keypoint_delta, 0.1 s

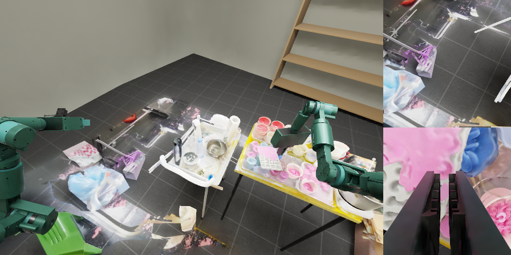R 465 704 524, -1 100 -1, 99 1 17, 6. L -472 467 498, 0 67 75, 100 0 1, 80. Base. Camera 825, 0 70 71, 100 0 0

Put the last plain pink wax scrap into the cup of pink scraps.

R537516463499499500490500498 L500500500500500500500500500
